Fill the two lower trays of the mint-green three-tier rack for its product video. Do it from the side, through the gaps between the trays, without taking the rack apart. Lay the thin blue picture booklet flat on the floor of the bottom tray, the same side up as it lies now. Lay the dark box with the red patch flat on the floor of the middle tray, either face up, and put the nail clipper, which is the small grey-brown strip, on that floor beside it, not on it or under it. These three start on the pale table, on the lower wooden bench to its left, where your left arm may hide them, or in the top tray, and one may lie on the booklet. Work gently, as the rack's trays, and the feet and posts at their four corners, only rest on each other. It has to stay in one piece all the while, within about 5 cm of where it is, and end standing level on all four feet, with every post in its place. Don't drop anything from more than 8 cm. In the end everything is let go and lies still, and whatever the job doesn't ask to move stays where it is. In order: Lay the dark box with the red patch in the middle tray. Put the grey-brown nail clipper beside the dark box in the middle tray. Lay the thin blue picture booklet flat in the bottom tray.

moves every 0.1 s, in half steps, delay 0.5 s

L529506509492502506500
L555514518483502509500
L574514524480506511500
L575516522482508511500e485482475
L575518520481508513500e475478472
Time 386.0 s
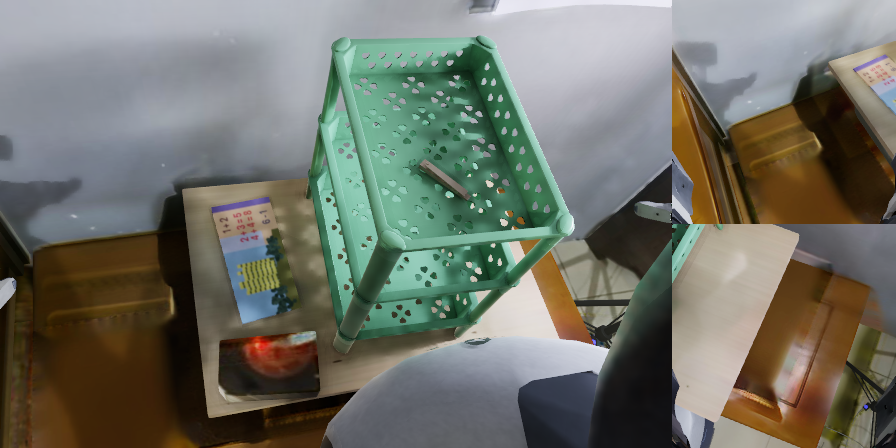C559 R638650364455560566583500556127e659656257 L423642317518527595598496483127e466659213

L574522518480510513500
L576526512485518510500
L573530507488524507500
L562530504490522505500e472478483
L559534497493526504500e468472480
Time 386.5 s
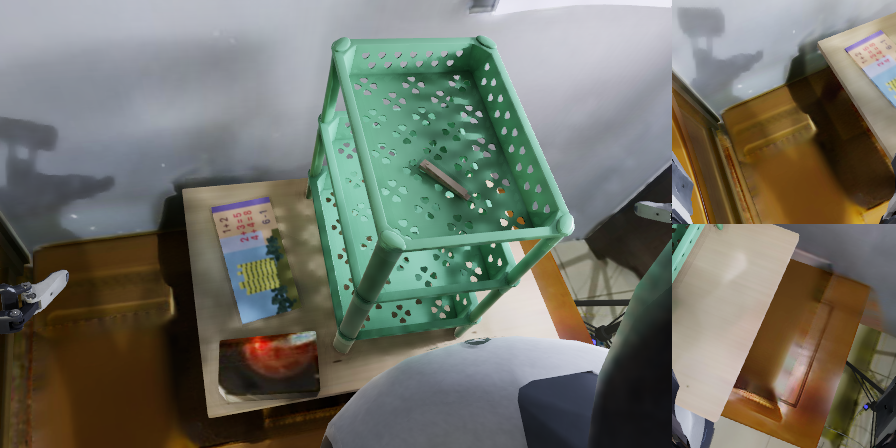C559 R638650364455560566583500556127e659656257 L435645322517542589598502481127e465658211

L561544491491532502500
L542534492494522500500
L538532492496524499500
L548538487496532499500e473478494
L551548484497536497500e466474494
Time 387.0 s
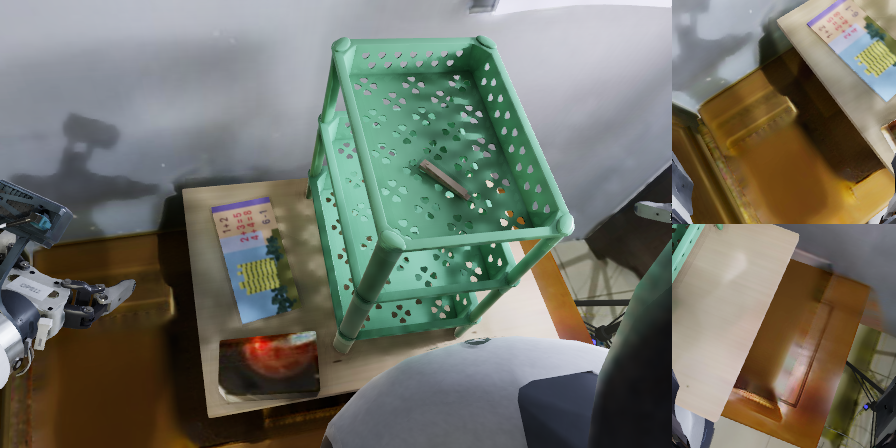C559 R638650364455560566583500556127e659656257 L452652324527553580593507465127e459654208

L549550481497538497500
L546550480495538496500
L543546482497536495500
L541546481499536496500
L542556473495540496500e390382526
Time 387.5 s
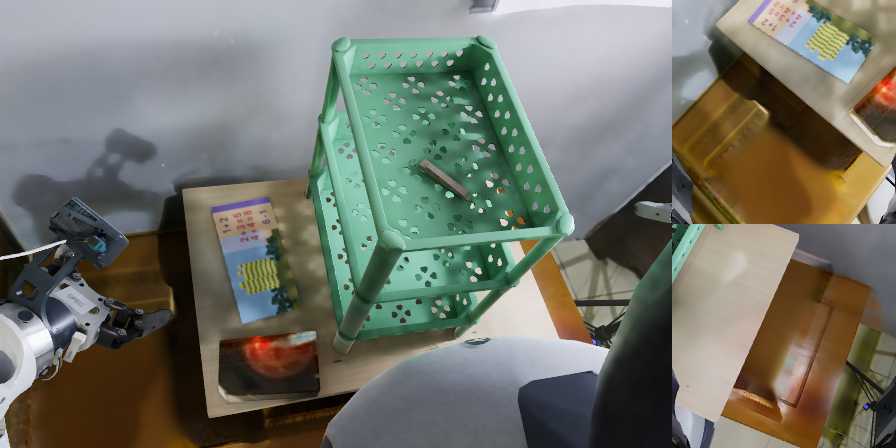C559 R638650364455560566583500556127e659656257 L465660322546555569581506441127e453649207

L542556471493540496500e412404551
L539554474494538498500
L540550477497536497500
L540548477497536497500
L540550478497536497500e472480579
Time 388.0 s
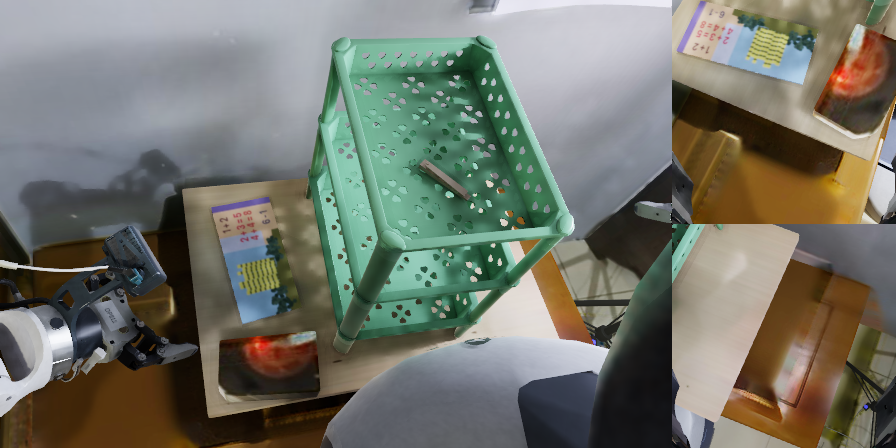C559 R638650364455560566583500556127e659656257 L476670318569553550557504418127e439636209

L534548483499532498500e484492575
L524538490499522498500
L516534496498512499500
L513532500
L511528499500502500500
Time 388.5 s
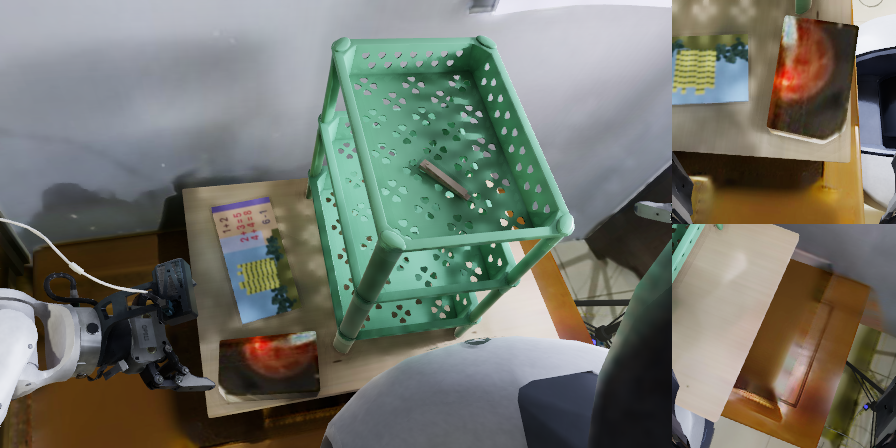C559 R638650364455560566583500556127e659656257 L487682312583551523527501404127e425623223

L506522500e496496520
L506516502501502498500e493488523
L501516498
L502516501
L504514501
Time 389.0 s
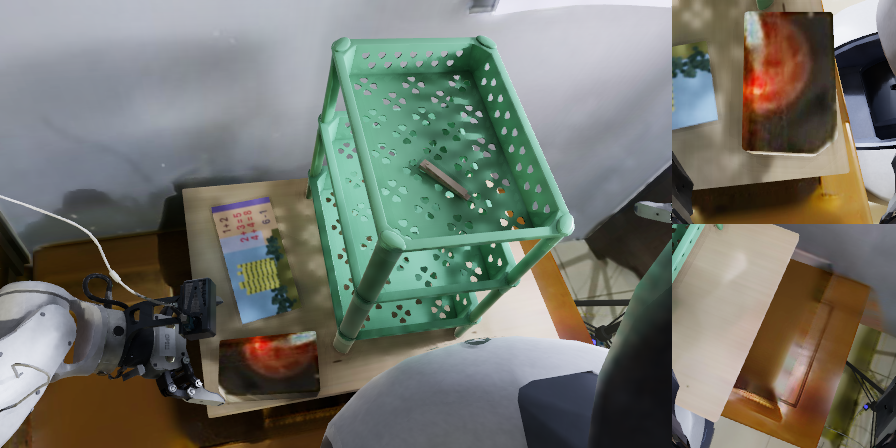C559 R638650364455560566583500556127e659656257 L492691309586551511513500401127e423624234

L504514501500502500500e497494518
L502510501e496490520
L500506500
hold
hold
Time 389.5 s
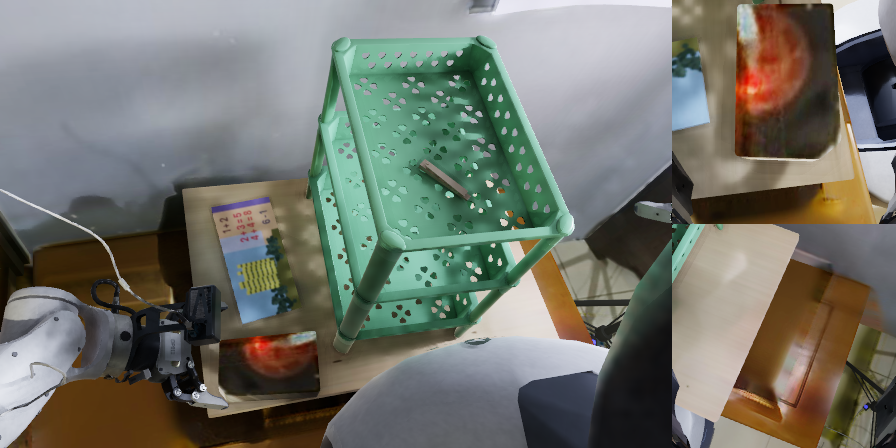C559 R638650364455560566583500556127e659656257 L494695309586550510511500401127e423624237

hold
L499512502
L502524501
L506530500
L506530500
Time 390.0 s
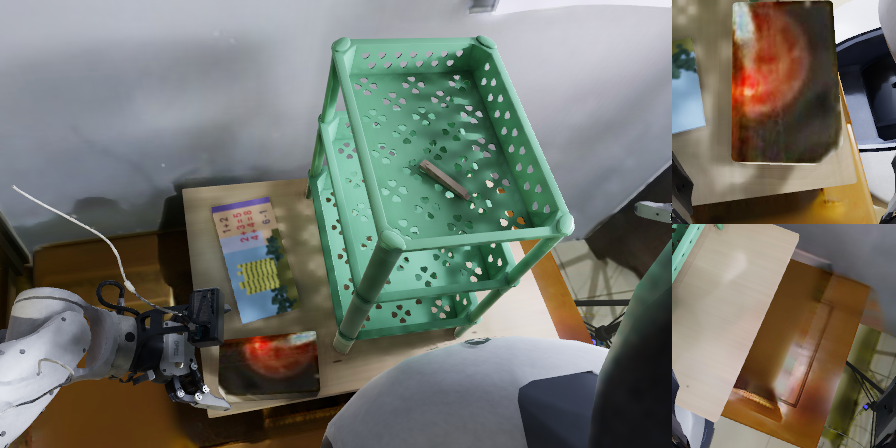C559 R638650364455560566583500556127e659656257 L494697309586550509510500401127e423624240

L506526500500498500500e502502515
L504522499e499496516
L503518497
L500512500
L502510501
L502512501
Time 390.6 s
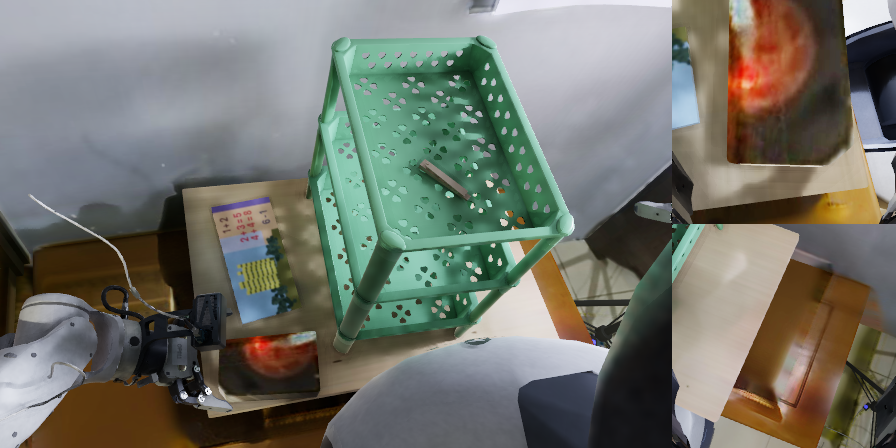C559 R638650364455560566583500556127e659656257 L495702310586550510511500401127e424627241

L504514499
L504514499e500496515
L502510499e497492516
L501504498
hold
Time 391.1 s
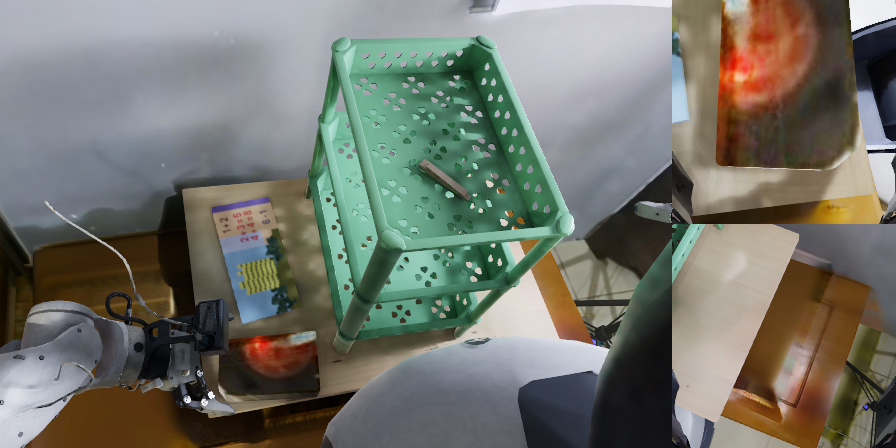C559 R638650364455560566583500556127e659656257 L496706310586550510511500401127e424627243

hold
hold
L499500502500498500460
L499500502500498500460
L500500500500500500460
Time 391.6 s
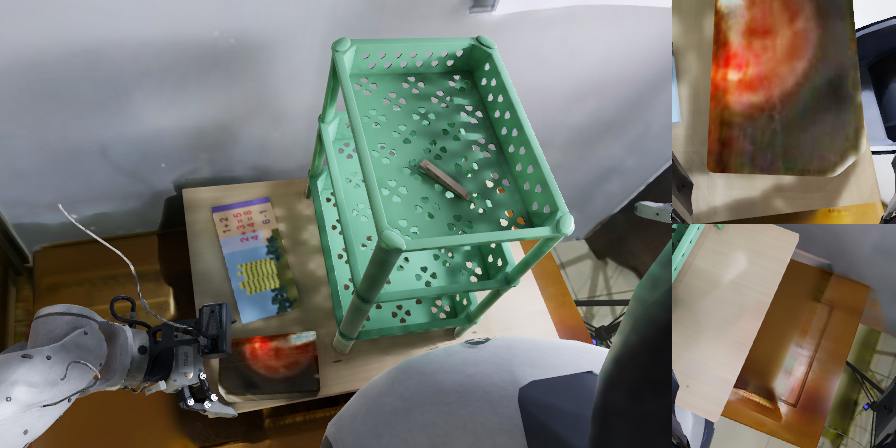C559 R638650364455560566583500556127e659656257 L496708310586550510511500401127e424627245

L501500498500500500460
L501500498500500500460
L500500500500500500460
L500500500500500500460
hold
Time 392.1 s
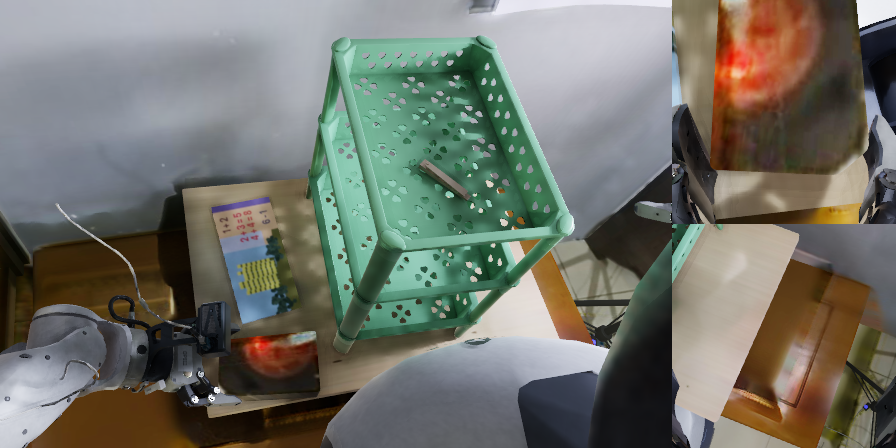C559 R638650364455560566583500556127e659656257 L496708310586550511512500401093e424626245

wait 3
L500466500
L500432500
L498400512501496498490
L496388522502492501490
L489384536501486502490
L486384546501482502490
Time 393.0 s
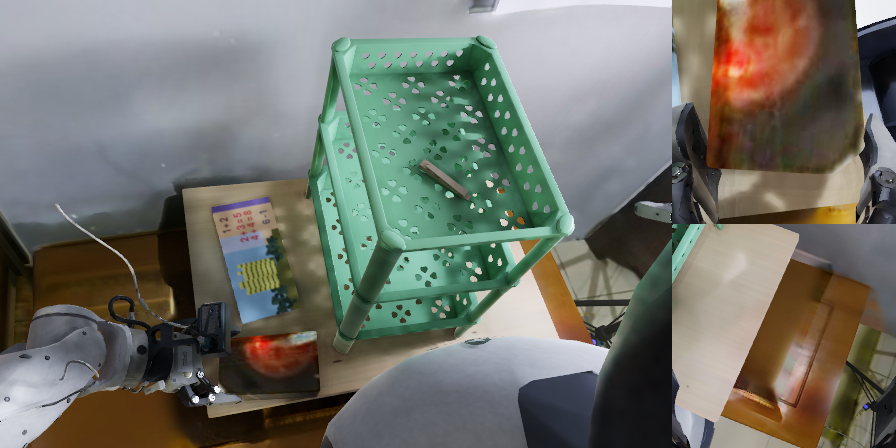C559 R638650364455560566583500556127e659656257 L496708309586551510512500401090e424625245

L486386554503480505490
L488388555503480505490
L493386558503480505490
L497388560503480505490
L501388561505482506490
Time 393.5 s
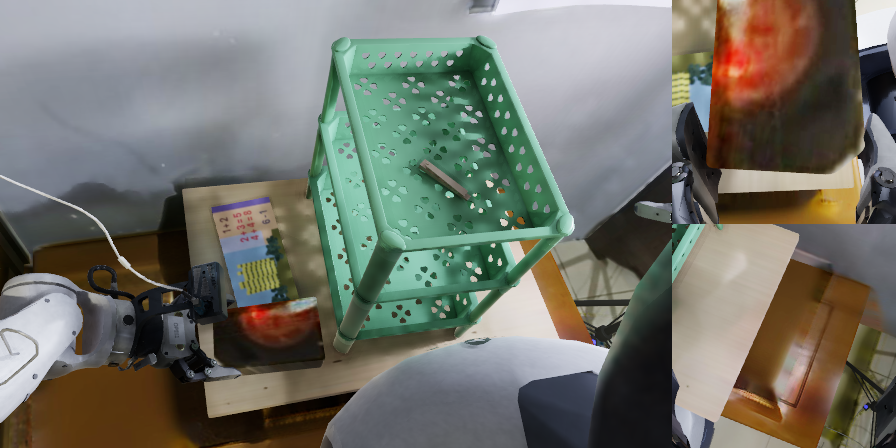C559 R638650364455560566583500556127e659656257 L494684314584552517521498402090e420613239

L503388561503484503490
L503428540504490501490
L503470518
hold
hold
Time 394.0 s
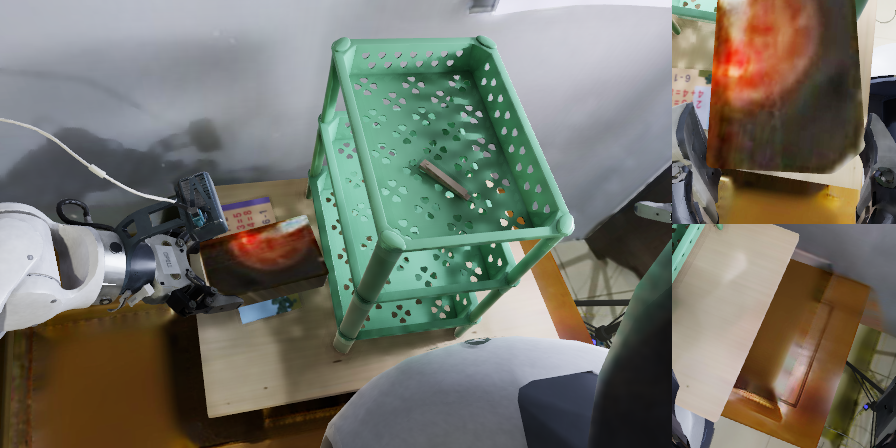C559 R638650364455560566583500556127e659656257 L492658328577556532540498408090e418603236

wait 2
L528500510499504502490
L557504519499510502490
L572500524500512500490
L567502526499510502490
L569502527499510502490
L567502526499510502490
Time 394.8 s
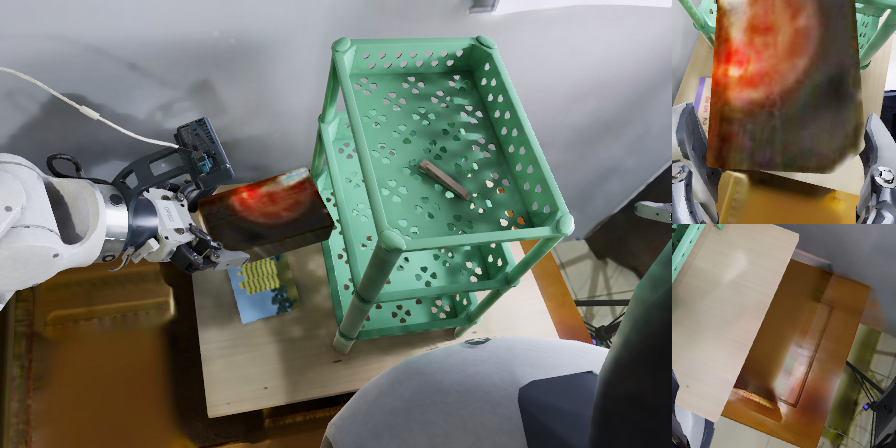C559 R638650364455560566583500556127e659656257 L492647335574557537545500411090e418602239

L567502526499510502490
L569502527499510502490e533542566
L566502524499508502490e536540563
L566504524500510500490
L564508523500514500490
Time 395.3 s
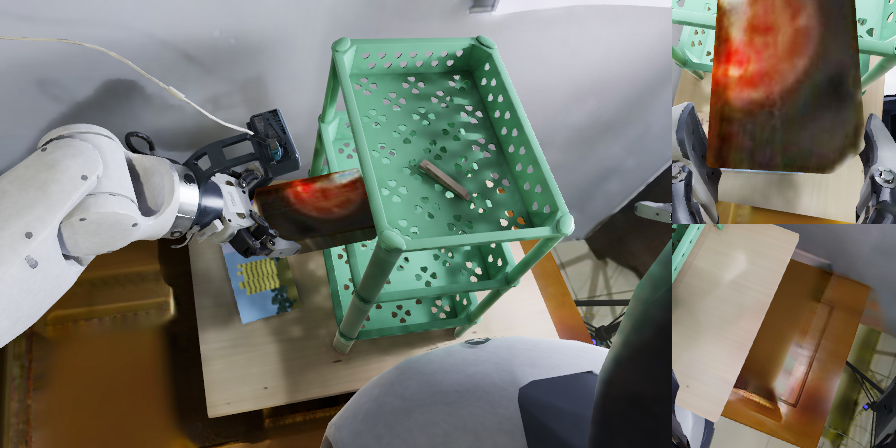C559 R638650364455560566583500556127e659656257 L509649340575559530536500407090e421611254

L545506516500510500490
L536508513499508502490
L536508513499508502490
L538506511500510500490
L522504509500506500490
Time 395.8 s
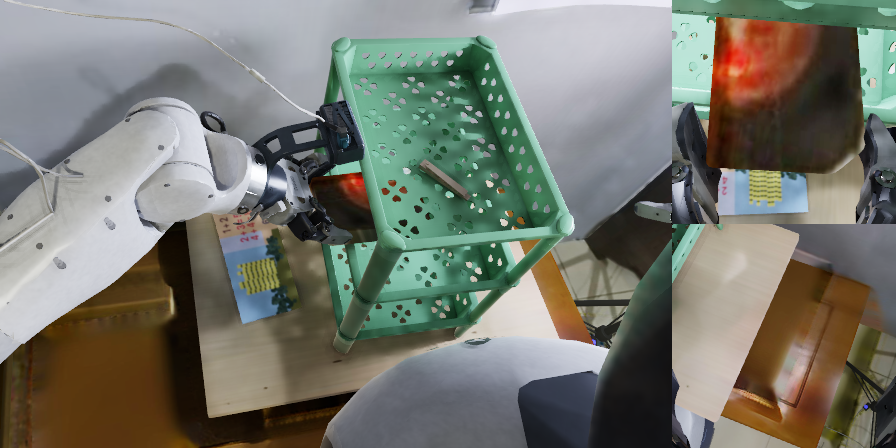C559 R638650364455560566583500556127e659656257 L526650345577560522528500404090e429619270

L517506507
L517508505
L517508505
L509506505
L508504502500502500490
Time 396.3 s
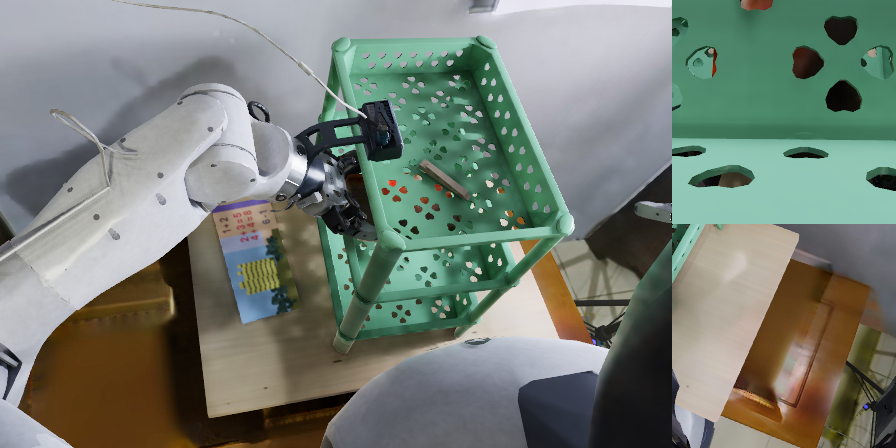C559 R638650364455560566583500556127e659656257 L536652348578561516520500402090e436622279

L510504503
L513506504
L513506504
L512504503
L506502502
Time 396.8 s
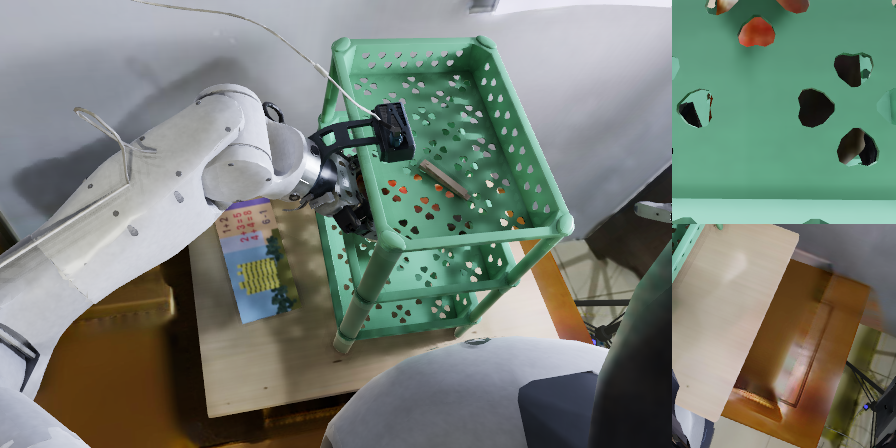C559 R638650364455560566583500556127e659656257 L539653349578561515519500402090e438623282

hold
hold
hold
L499500502501500498527
L499500502501500498527
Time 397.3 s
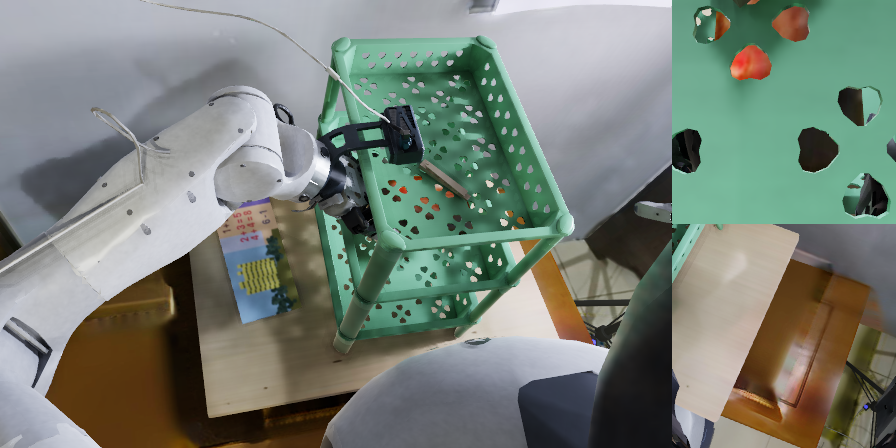C559 R638650364455560566583500556127e659656257 L542655349578561514518500402090e440624283

L498502499500500500524
L498502499500500500507
hold
hold
hold
hold
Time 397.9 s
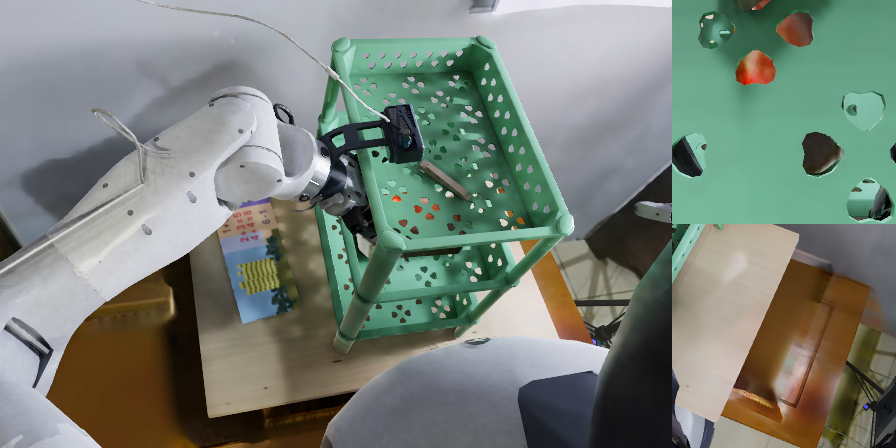C559 R638650364455560566583500556127e659656257 L542654350578560515519500402113e440624283

L488494498
L476490497
L470486495499498502500
L470486495
L457482491502492501500
L439484486501488498500
L434482483501486496500
L440484484501486496500
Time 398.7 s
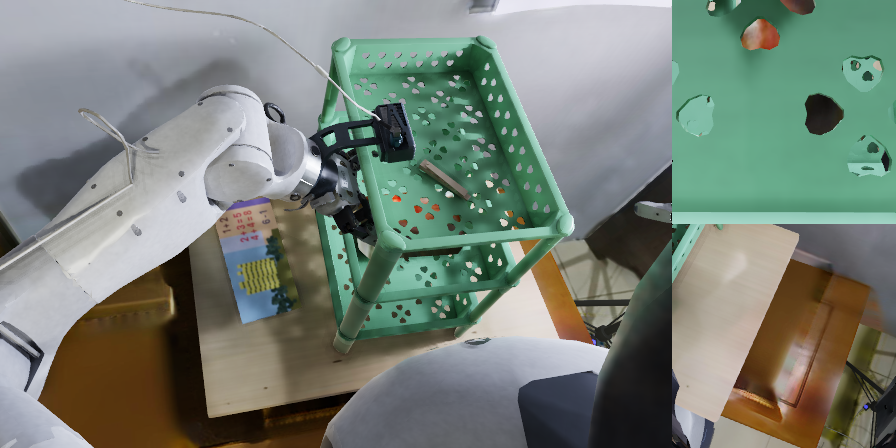C559 R638650364455560566583500556127e659656257 L539654349578561515519500402116e438624281

L458486487501490496500
L453464482502486494500
L443440475503480490500e464474425
L459456484504486495500e476484447
L488486492
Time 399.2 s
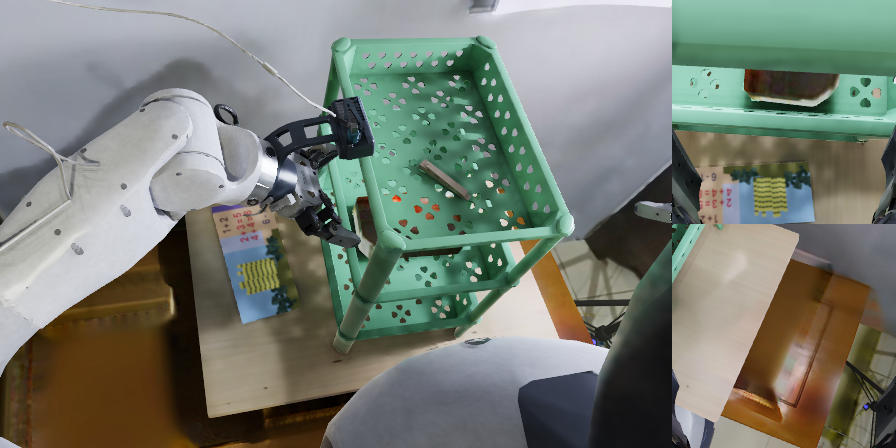C559 R638650364455560566583500556127e659656257 L526650347577560522527500404116e430620271

L503500497
hold
hold
R466472496491494495469
R431444494484486489469
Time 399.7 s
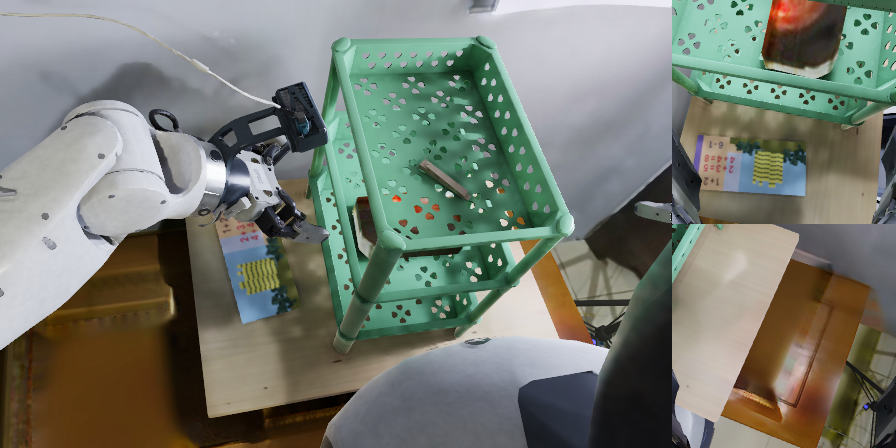C559 R638650364455560566583500556127e659655257 L515641343577556532538501408116e423615258

R410426494484480485479e577392556
R412428493482482484500e574372562
R417434492480482484500
R417434492482482484500
R415438491482484484500
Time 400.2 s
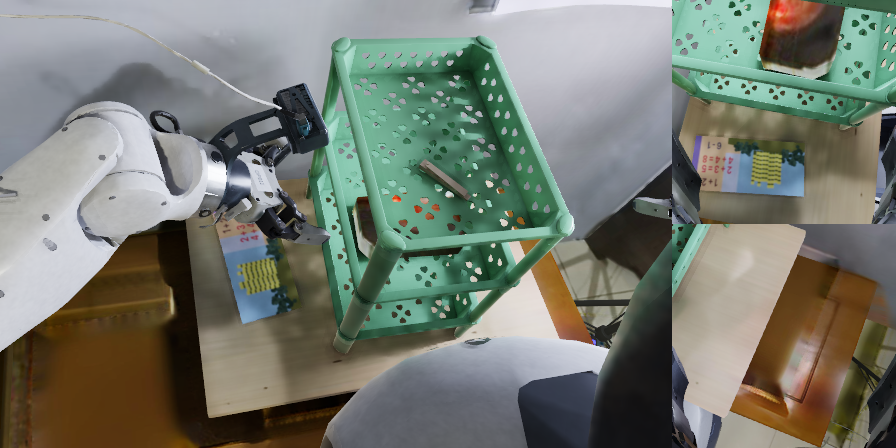C559 R634647363455564562582502557108e662651260 L515641343577556532538500408116e423615258

R413440491482486482500
R424454490486490483500
R434464491489492486500
R436470489489492488500
R464484495494496492500
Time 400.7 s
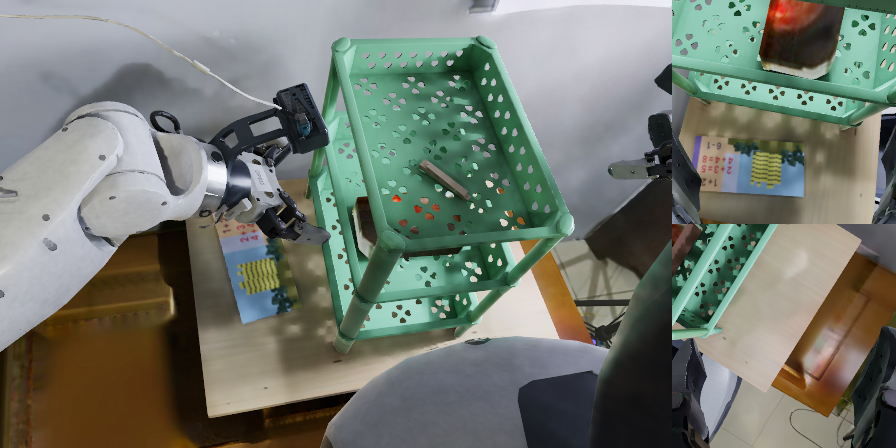C559 R611629361454578542572504569096e676622278 L515641343577555532538500408116e423615258

R462488493495498490500
R446486486491498489500
R430482481492494485500
R432488482492496485500
R431492479492498485500e437408521
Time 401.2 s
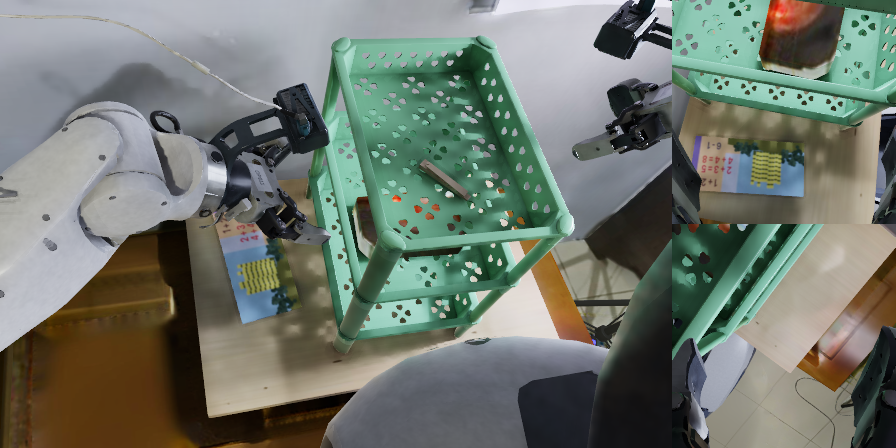C559 R593619357460587529566505575096e672592291 L515641343577555532538500408116e423615258

R432494478492498485500e431408515
R465496492497500489500
R461498491497500491500
R448500485495502490500
R443502481495498488500e431442507
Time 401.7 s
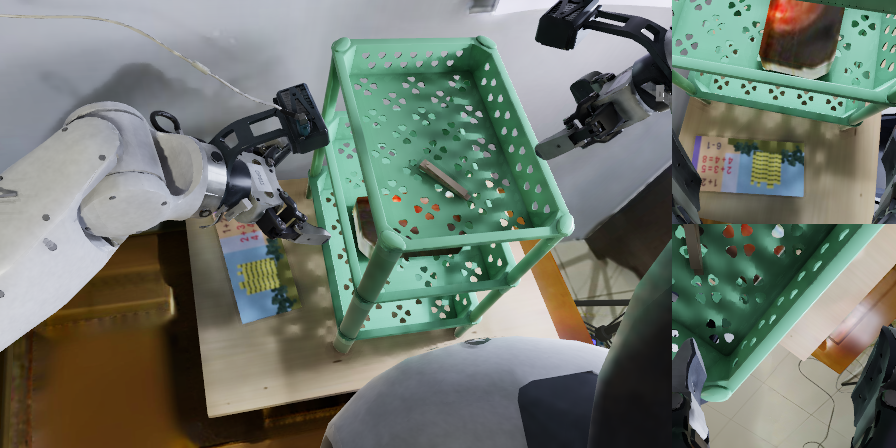C559 R578616353469593521564504576096e663576299 L515641343577555532538500408116e423615258

R456500487497498491500e442450497
R476510495500500494500
R484518497499502496500
R488522497
R488522497e478484496
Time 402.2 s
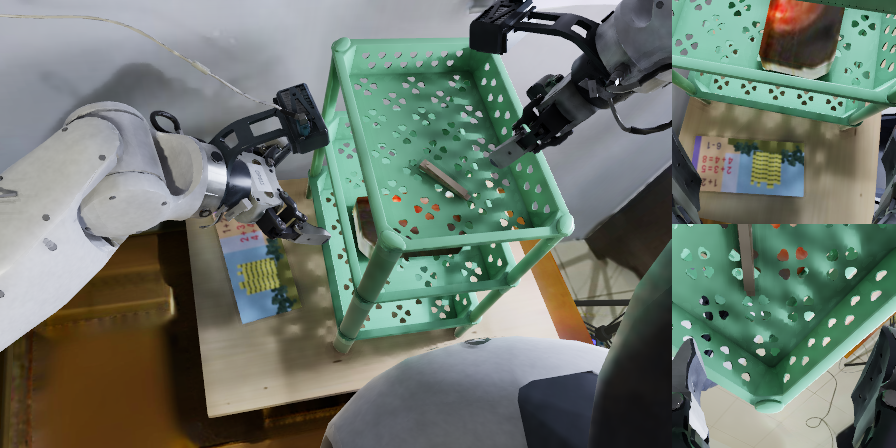C559 R565616348478596515564502577096e649561302 L515641343577555532538500408116e423615258

R490518497499498498500e481482492
R496512499
R496510499
R496510499498500499500
R495512496e485488495
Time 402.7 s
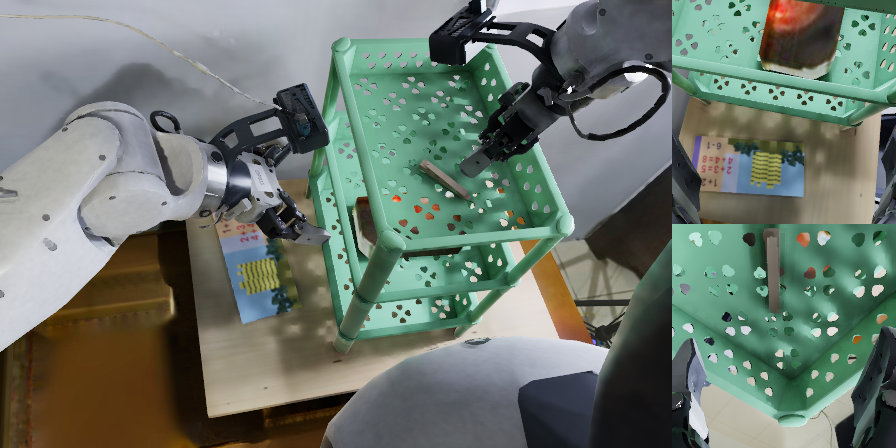C559 R559618346482597514564501576096e641555303 L515641343577555532538500408116e423615258

R494512498e483486493
R499506502
hold
hold
hold
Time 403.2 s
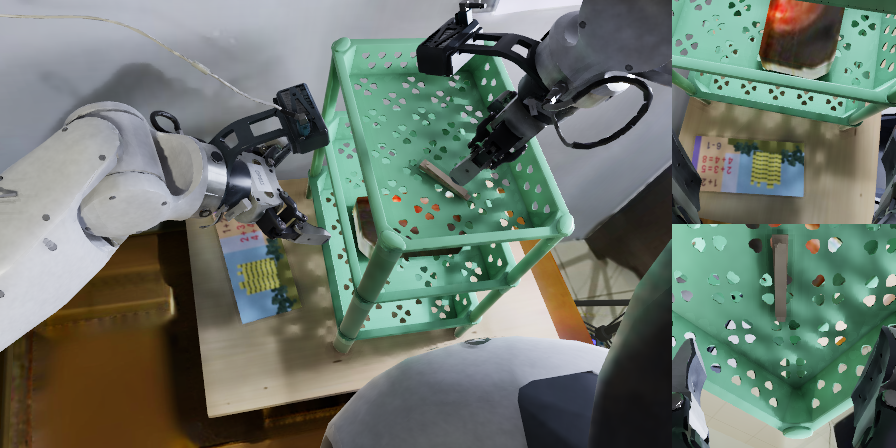C559 R557621346483598513564501577096e638553302 L515641343577555532538500408116e423615258

hold
R500512500501500498500
R500524500
R501532498
R501536498
R501534498
R501530498
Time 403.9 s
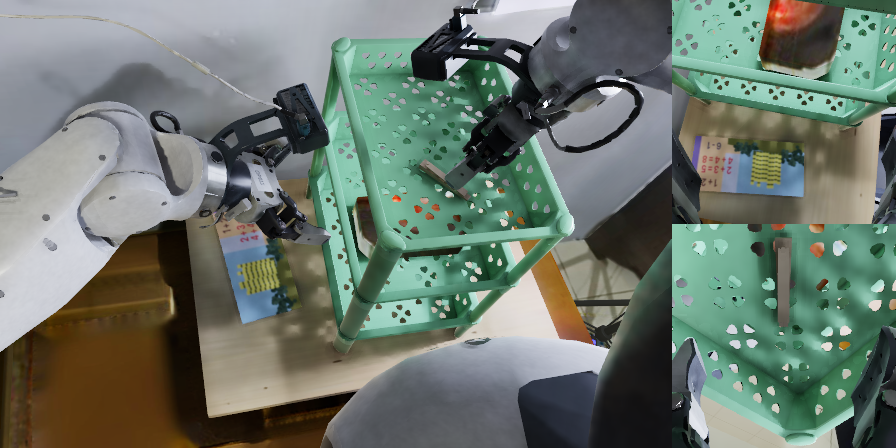C559 R557623346483598513564500577096e637552302 L515641343577555532538500408116e423615258

R502524499
R502520501
R500516500498502499500
R500516500
R500516500
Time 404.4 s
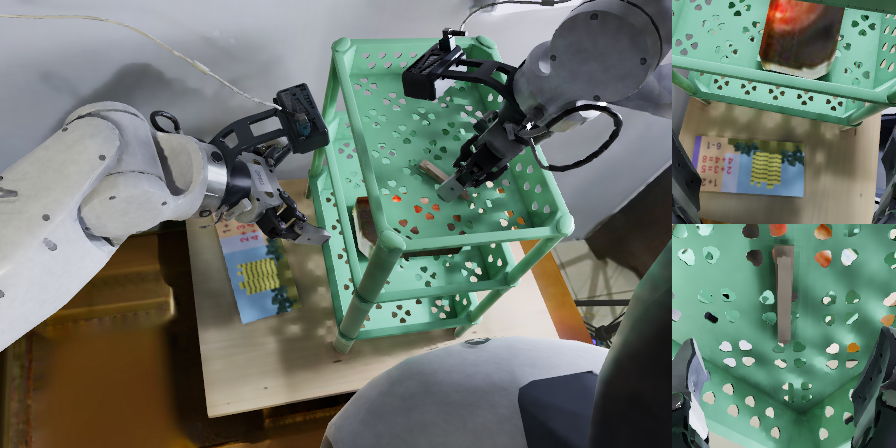C559 R556629346484598514564500577096e636553303 L515641343577555532538500408116e423615258

R502514499
R502512499
R500512500
R500510500
R502506501
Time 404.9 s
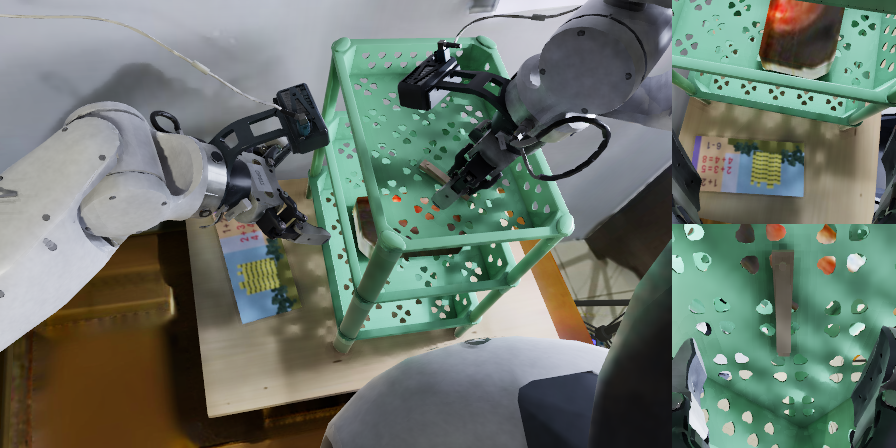C559 R556633346484598513564500577096e636553305 L515641343577555532538500408116e423615258

hold
hold
hold
R500502500500500500460
R500502500500500500460
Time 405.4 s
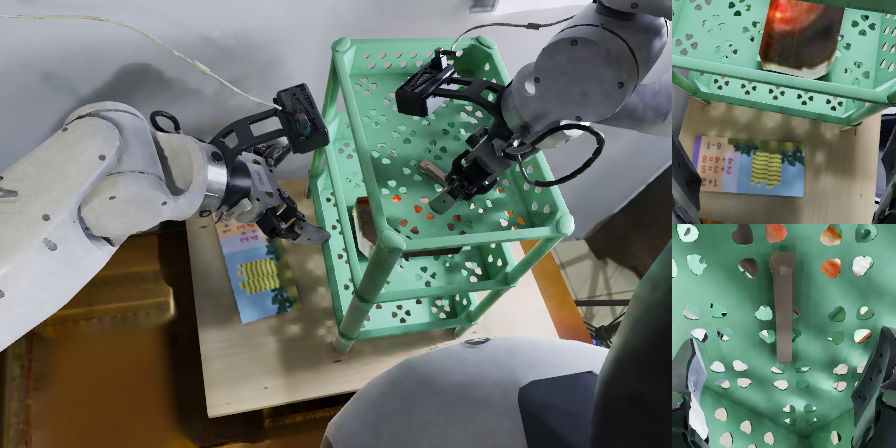C559 R556635346484598513564500577096e635554305 L515641343577555532538500408116e423615258

R500502500500500500460
R500500500500500500460
R500500500500500500460
R500500500500500500462
R500500500500500500478
R500500500500500500493
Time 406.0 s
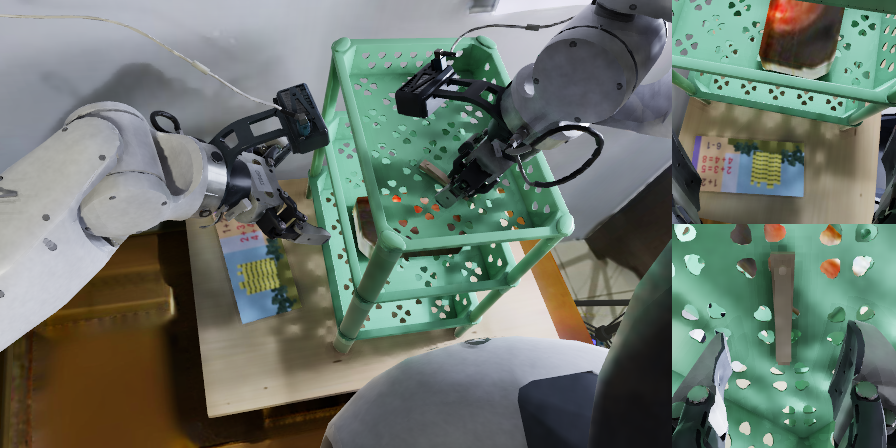C559 R556636346484598513564500577059e635554305 L515641343577555532538500408116e423615258

R500500500500500500493
R500500500500500500493
hold
hold
hold
